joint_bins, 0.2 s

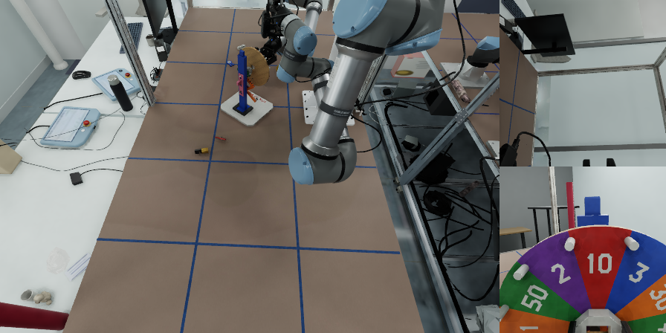R joints 15 -71 98 -3 67 19, 397 -46 237, 58 77 -24, 79 -61 -4, 44. L joints -25 -116 -126 -158 -87 -103, 337 9 532, 35 -94 -5, -3 -7 100, 18. Camera 383 1114 1006, 2 -57 -82, -100 -4 0

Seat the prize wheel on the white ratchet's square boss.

129 130 127 127 129 128 10 128 128 128 128 128 128 53
